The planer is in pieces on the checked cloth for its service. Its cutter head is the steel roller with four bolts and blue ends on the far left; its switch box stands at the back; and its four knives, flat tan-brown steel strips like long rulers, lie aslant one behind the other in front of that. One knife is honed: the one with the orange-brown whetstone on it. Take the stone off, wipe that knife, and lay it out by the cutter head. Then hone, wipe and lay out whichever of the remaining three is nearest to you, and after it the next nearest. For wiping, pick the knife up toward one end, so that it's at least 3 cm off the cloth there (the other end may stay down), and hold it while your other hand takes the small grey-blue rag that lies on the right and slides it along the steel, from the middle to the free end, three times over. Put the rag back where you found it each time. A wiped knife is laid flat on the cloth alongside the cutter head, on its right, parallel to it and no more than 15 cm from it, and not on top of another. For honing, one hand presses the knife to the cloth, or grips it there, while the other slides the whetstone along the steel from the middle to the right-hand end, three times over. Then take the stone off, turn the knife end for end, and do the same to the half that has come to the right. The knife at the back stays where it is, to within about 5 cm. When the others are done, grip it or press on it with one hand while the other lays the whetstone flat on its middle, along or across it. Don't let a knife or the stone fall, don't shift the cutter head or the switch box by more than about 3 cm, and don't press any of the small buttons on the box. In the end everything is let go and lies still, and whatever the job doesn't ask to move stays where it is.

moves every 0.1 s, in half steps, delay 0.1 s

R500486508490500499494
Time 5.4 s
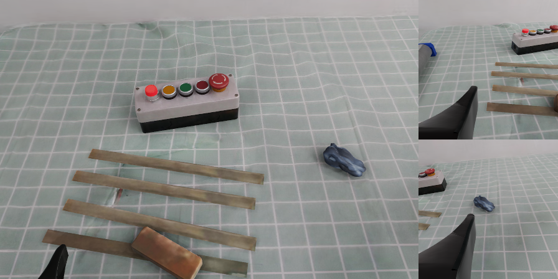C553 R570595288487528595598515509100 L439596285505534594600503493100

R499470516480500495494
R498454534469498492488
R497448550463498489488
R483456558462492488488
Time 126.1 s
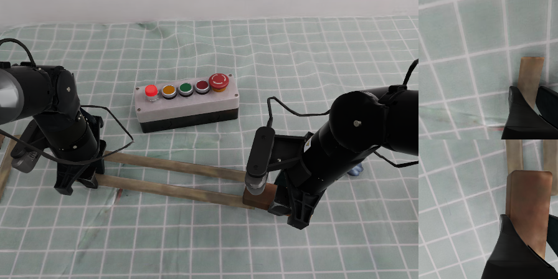C553 R518618311469595508530501595038 L444628326500600499518501598021

R416484522503492500500 L500504497
R417484520503492500500 L500504497
R417484520503492500500 L500504497
R417484520503492500500 L501504499
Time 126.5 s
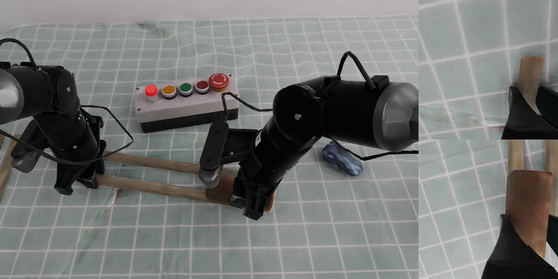C553 R504618314469595507525502597038 L444628326500600499518501598021

R417482523503492500500 L501504499
R416482522503492500500 L500504497
R420480520504492501500 L500504497
R445480514504494501500 L501504499
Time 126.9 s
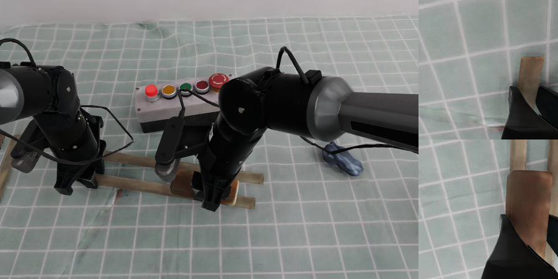C553 R490619317469595505521502598038 L444628326500600499518501598021

R452482512504494501500 L501504499
R455484515 L501504499
R452484515 L500504497
R462482511501498501500 L500504497
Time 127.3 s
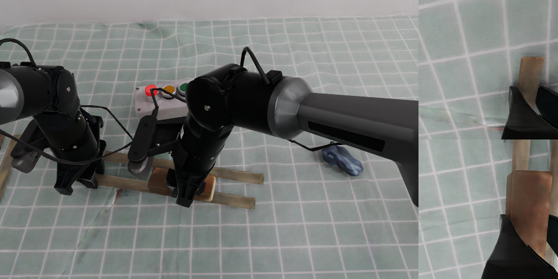C553 R482620318469595504518501598038 L444628326500600499518501598021

R469482509 L501504499
R475484509 L501504499
R478484509 L501504499
R479484508 L500504497
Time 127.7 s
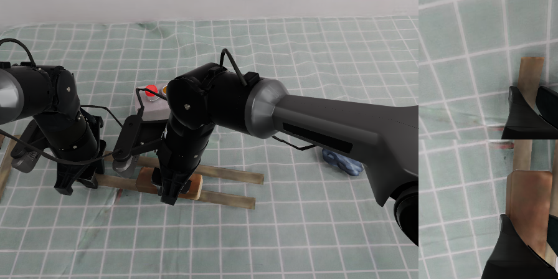C553 R477621319470595503518502598038 L444628326500600499518501598021

R479482508 L500504497
R479482508 L501504499
R479482508 L501504499
R485480507 L500504497
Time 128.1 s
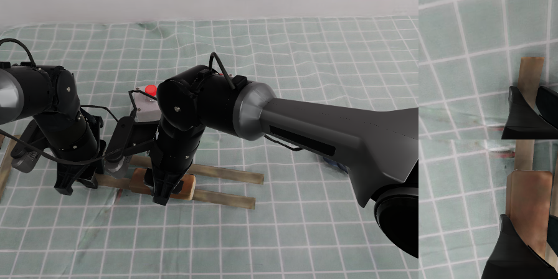C553 R474622320470595503518503598038 L444628326500600499518501598021

R490478504 L500504497
R494476506506498503500 L501504499
R496474504506498503500 L501504499
R494474506506500503500 L500504497
R494474506 L500504497
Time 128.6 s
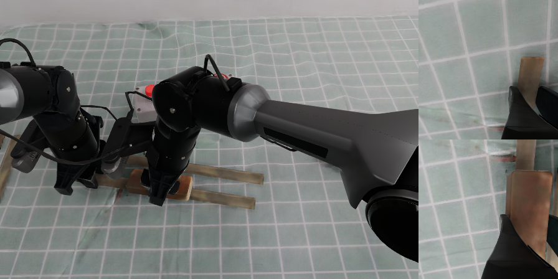C553 R473623320470595503518503598038 L444628326500600499518501598021

R496476504 L500504497
R497480503 L501504499
R499486501 L501504499
R499492501 L500504497
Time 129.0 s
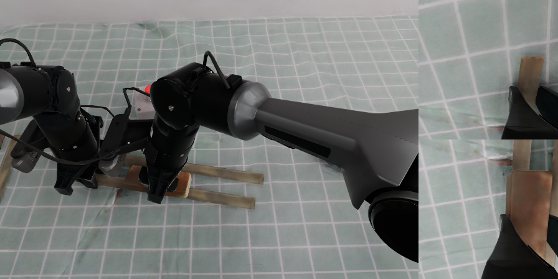C553 R473620321469595505517501598038 L444628326500600499518501598021

L500504497
L501504499
L501504499
R496514499 L500504497
R490526499 L500504497
R492540500 L501504499
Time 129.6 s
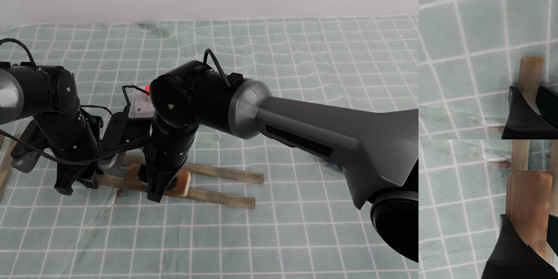C553 R472620320469595505517501598038 L444628326500600499518501598021

R493552502 L500504497
R527546495 L500504497
R558534489 L501504499
R579520487 L501504499
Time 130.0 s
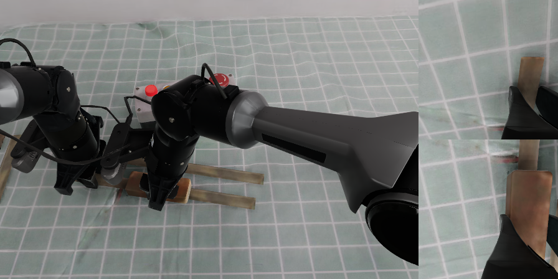C553 R474625319470595505517500599038 L444628326500600499518501598021

R585512490 L500504497
R589512491 L500504497
R585512490 L501504499
R586514488 L501504499
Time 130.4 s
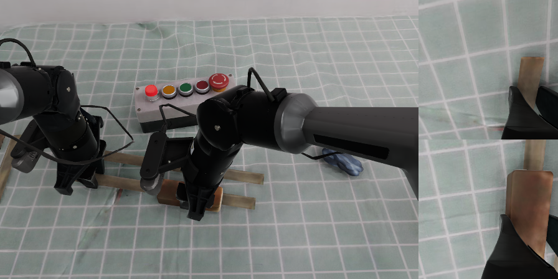C553 R487625316469595505516500599038 L444628326500600499518501598021

R589516485 L501504499
R586512485 L500504497
R589512485 L500504497
R589512485 L501504499
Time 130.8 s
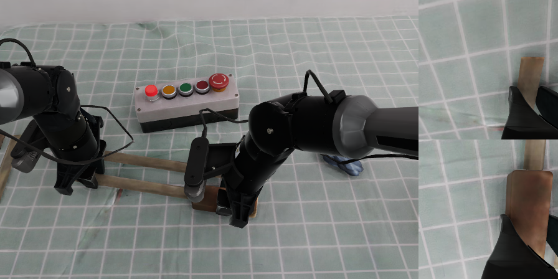C553 R501625313469595505516500599038 L444628326500600499518501598021

R589514483 L501504499
R559490490 L500504497
R530466495 L500504497
R480468506 L500504497
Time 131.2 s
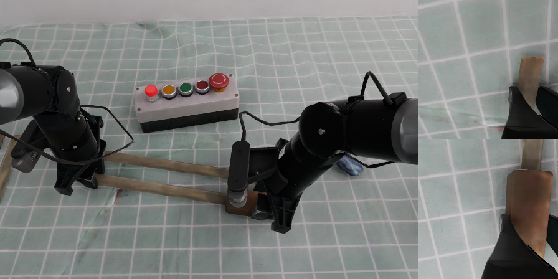C553 R513624312468595506517499599038 L444628326500600499518501598021

R446484510 L500504497
R428500511 L501504499
R421512513 L501504499
R421514513496500496500 L500504497
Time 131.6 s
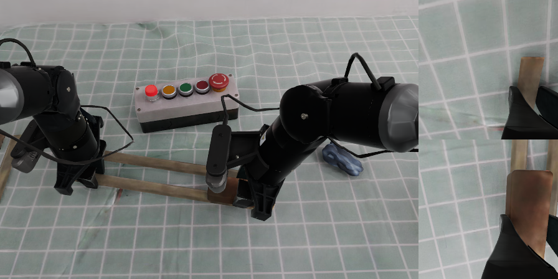C553 R504619314467594507517499599038 L444628326500600499518501598021

R421514513496500496500 L500504497
R421512513 L501504499
R421512513 L501504499
R421512513 L500504497
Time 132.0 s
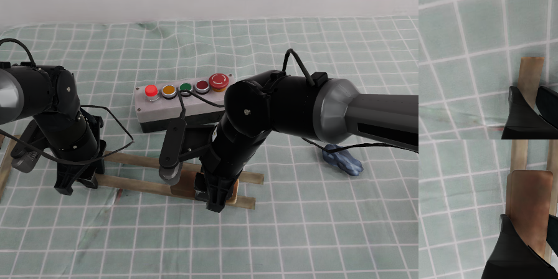C553 R490619317467594507517499599038 L444628326500600499518501598021

R421514513 L500504497
R420518514 L501504499
R423520514 L501504499
R451540508 L500504497
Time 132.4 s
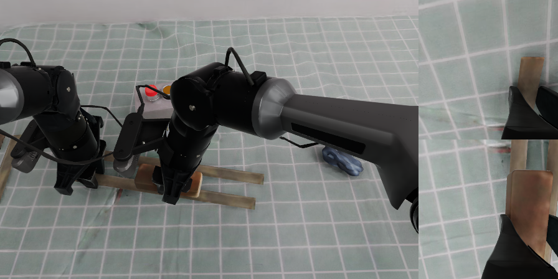C553 R476619320467594506517499599038 L444628326500600499518501598021

R480560500 L500504497
R528554494 L501504499
R559538490 L501504499
R579522490 L500504497
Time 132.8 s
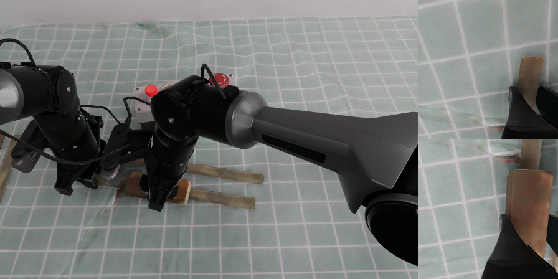C553 R473625319470595505516500599038 L444628326500600499518501598021

R586512491 L500504497
R589512491 L501504499
R586514488 L501504499
R587514487 L500504497
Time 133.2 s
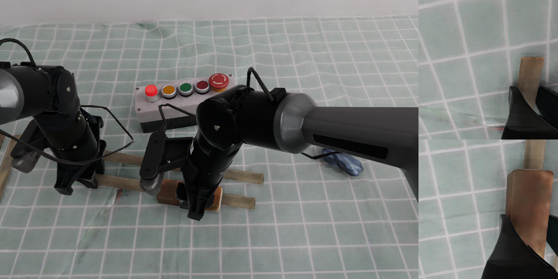C553 R487625316470595505516500599038 L444628326500600499518501598021

R587514487 L500504497
R587514487 L501504499
R589514485 L501504499
R587514484 L500504497
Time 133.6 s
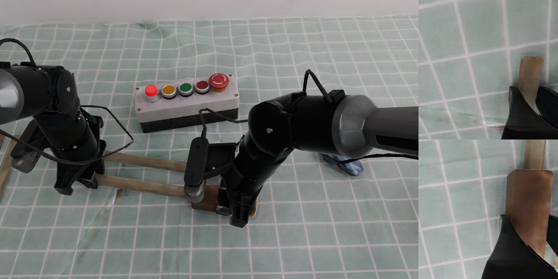C553 R501626313469595505516500599038 L444628326500600499518501598021

R587512484 L500504497
R559490487 L500504497
R531466494 L501504499
R482468505 L501504499
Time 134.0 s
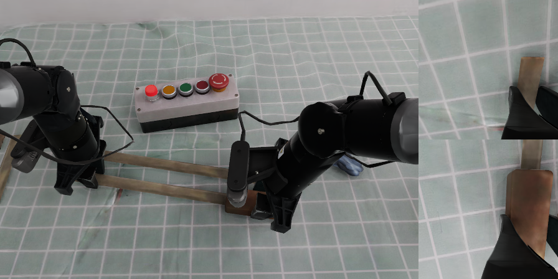C553 R513624312468595506516499599038 L444628326500600499518501598021

R449484510 L500504497
R428500511 L500504497
R421512513 L501504499
R420514512494502497500 L500504497
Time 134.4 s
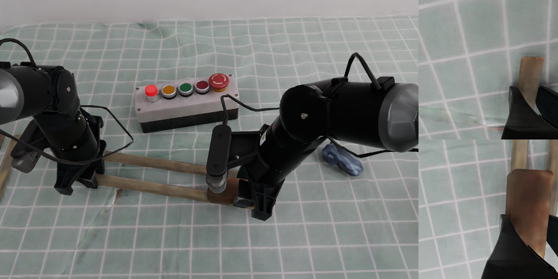C553 R504619314467594507517499599038 L444628326500600499518501598021

R421514513494502497500 L501504499
R421512513 L500504497
R420512514 L501504499
R421512513 L501504499
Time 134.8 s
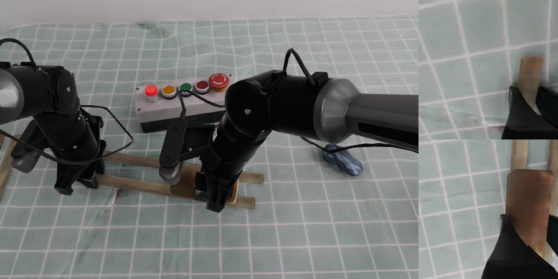C553 R490619317467594506517499599038 L444628326500600499518501598021

R421514513 L500504497
R421518513 L500504497
R423520514 L500504497
R451542508 L501504499
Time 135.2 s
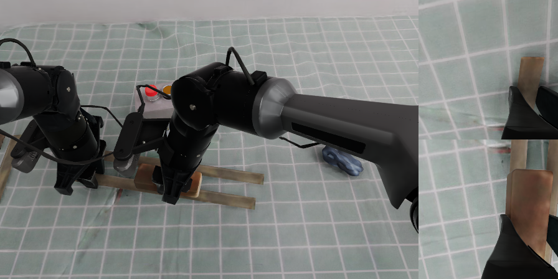C553 R476619320467594506517500599038 L444628326500600499518501598021

R479560502 L500504497
R528554494 L500504497
R559538490 L500504497
R579522490 L501504499
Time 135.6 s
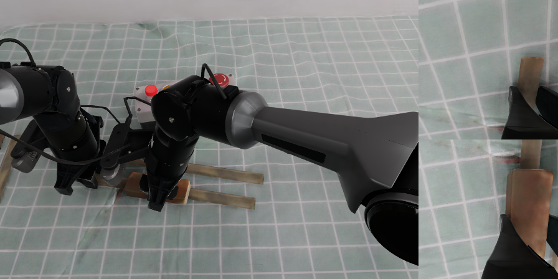C553 R473625319469595505517501599038 L444628326500600499518501598021

R589514491 L501504499
R590514490 L500504497
R587516487 L500504497
R587516487 L501504499
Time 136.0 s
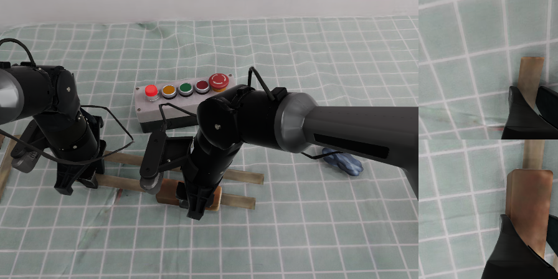C553 R487625316469595505516500599038 L444628326500600499518501598021

R587514487 L501504499
R589516485 L500504497
R590516484 L500504497
R590514484 L501504499
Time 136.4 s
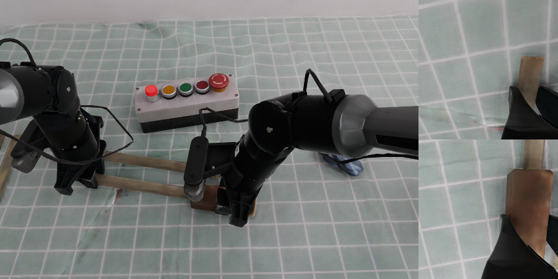C553 R501625313468595505516500599038 L444628326500600499518501598021

R589514483 L500504497
R566498491 L500504497
R544482503 L500504497
R530464512 L501486499
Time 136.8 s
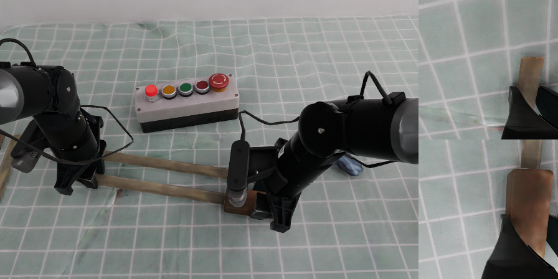C553 R513624312468594506516499599038 L444628326500600499518501598021

R526454514 L501470499
R526452514 L500454500
R526456514 L499440501
R520476508 L502444507
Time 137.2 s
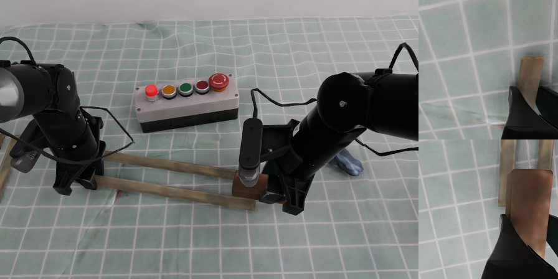C553 R516616315467594506517500599038 L444627325499600495518505598021

R513492504 L500452511508500500490
R508504500 L500460511508500500490
R507506501 L500462511508500500490
R506506503 L502462510508500500490
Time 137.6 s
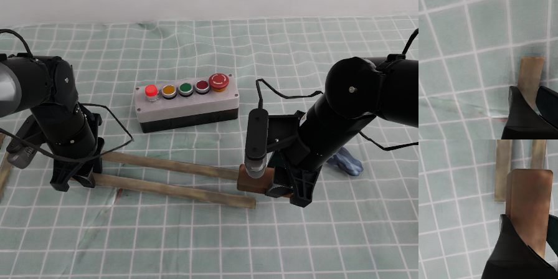C553 R518613315467594505517500599038 L444625325499600494518506598021

R506506503 L502464510510500498490
R504506501 L500472508508500500490
R503506500 L500482506
R501504499 L500492503
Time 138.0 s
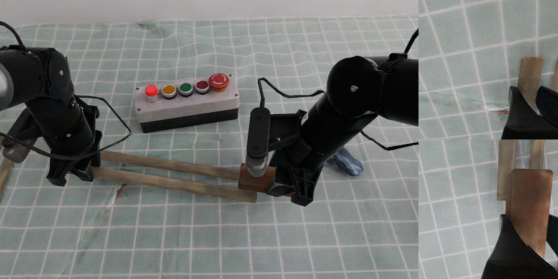C553 R519613315467594505517500598038 L444622326500600498518502598021

R501504499
R501504499
R500504500
R499504499
hold
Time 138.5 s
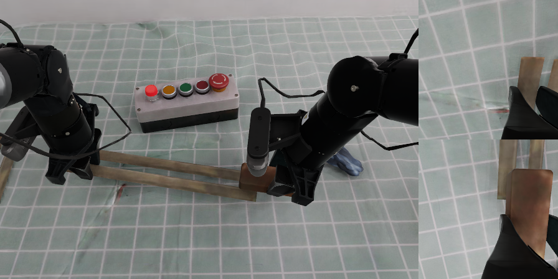C553 R519614316468594505517500599038 L444621326499600498519502598021

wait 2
R516500510 L502500510500508500490
R533500521 L506500520500518500490
R550500531 L511500529499534499490
R556498537 L515506534497546500490
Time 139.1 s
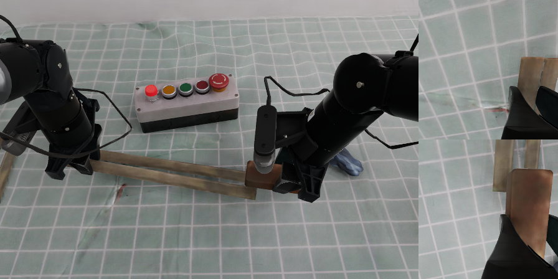C553 R522614318468595506517500599038 L445620329499600500523500597021

R556496540 L522510532497554500490
R557496541 L528510529497554500490
R557496541 L532510522496556502490
R557496538 L534510519494554500490
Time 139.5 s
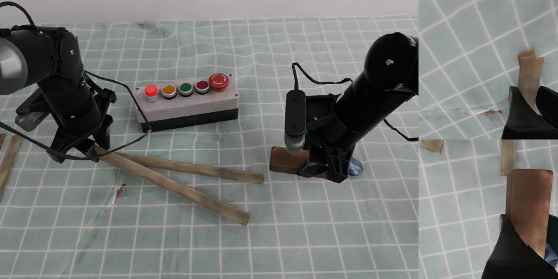C553 R533614325468595506517500598038 L447620335500600500548500588021

R557496538 L537510513494556500490
R557496538 L540510510496554502490
R552496536 L543508505496554502490
R547496532 L545510502496554502490
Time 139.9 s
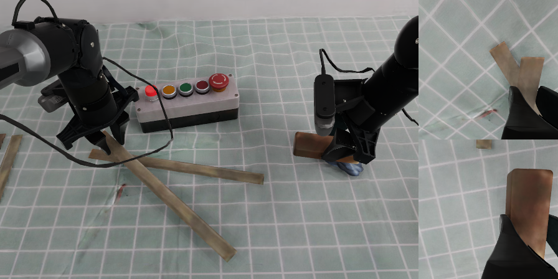C553 R543614332468595506517500598038 L453620338500600500572500570021

R527496521 L547510498496556502490
R511496508 L549510495496556502490
L551510490496554502490
R496496499 L551510488496554502490
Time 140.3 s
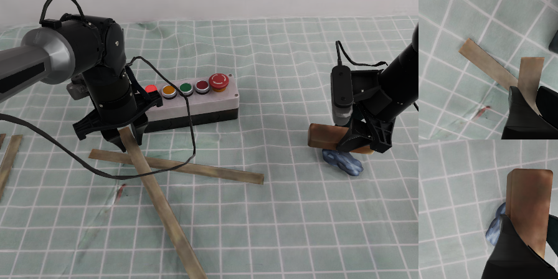C553 R549614335468595506517500598038 L461620339499600500589501545021

R493496499 L551510485496554502490
R493496499 L552510483496554502490
R496498499 L553510482496554502490
L555510480496556502490
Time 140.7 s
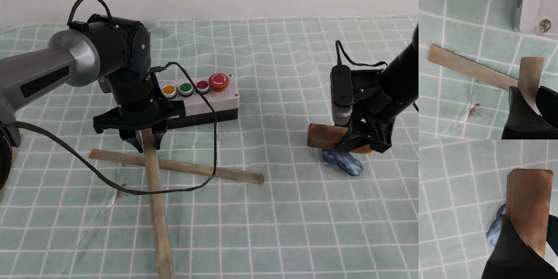C553 R548614335468594505517501598038 L470619337500600500598500518021

L553510479496556502490
L553510476496556502490
L552510475496554502490
L550512476497554503490
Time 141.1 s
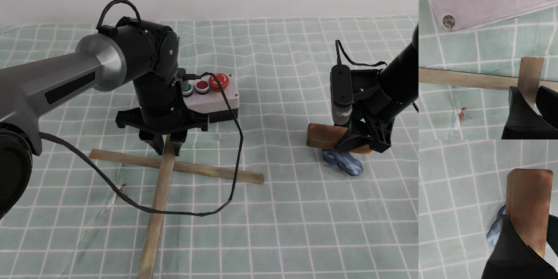C553 R548614335467594505517501598038 L479619335500600500599500488021

L550512476497554503490
L549510475497554503490
L546510472497554503490
L543510469497554503490
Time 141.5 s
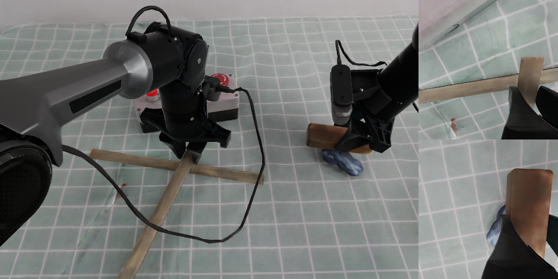C553 R548614335467594505517501598038 L488619332500600500591500459021

L542512465496556504490
L540512464496556504490
L536512460497556503490
L533512457497554503490
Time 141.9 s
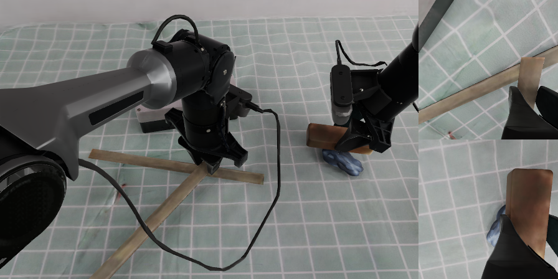C553 R548614335467594505517501598038 L495619327500600500575500434021

L529512453497554503490
L527508451499554501490
L524506451499556501490
L523506450499556501490
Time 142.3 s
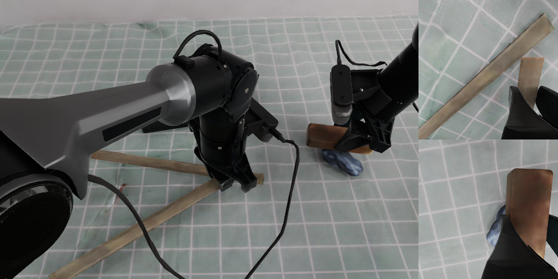C553 R548614335467594505517501598038 L500620320499600498553499415021

L519506449499554501490
L516508446500554500490
L509512445501554501490
L506516445501556501490
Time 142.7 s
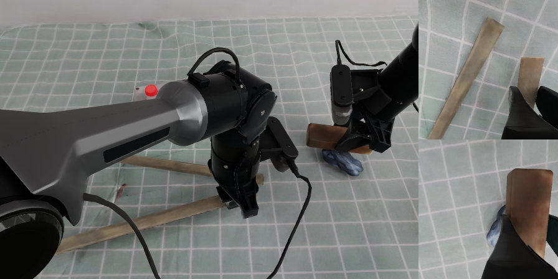C553 R548614335467594505517501598038 L504620311499600498526498403021

L503518445501556501490
L500518445500556500490
L498518453500548500490
L495518462500540500490
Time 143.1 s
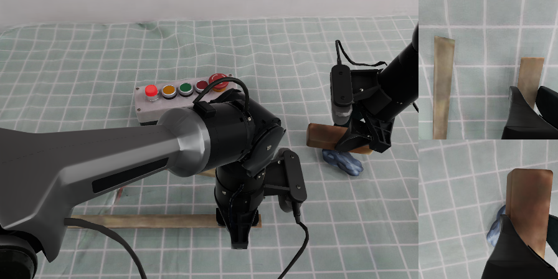C553 R548614335467594505517501598038 L505622303499600499497499400021

L495522476500524500490
L495526487499514501490
L498530493500506503490
L497532494
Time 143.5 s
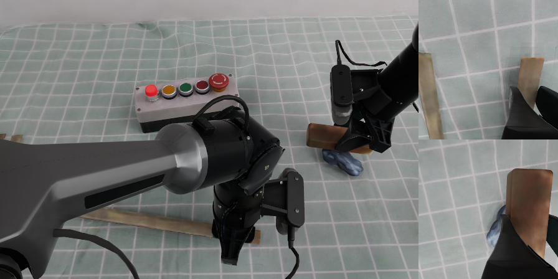C553 R548614335467594505517501598038 L504624299499600499484499401021

L496530493
L496524493
L496518493499504501515
L496516493497504503515
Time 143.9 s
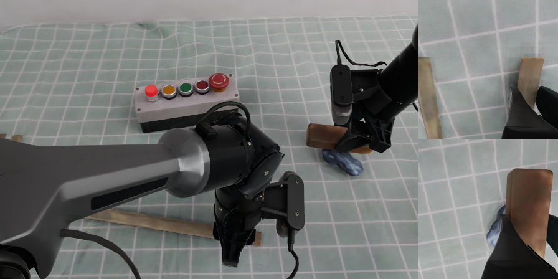C553 R548614335467594505517501598038 L505625300500600500484500401022

L494516494497504503512
L494516494
L496514493
L496512496
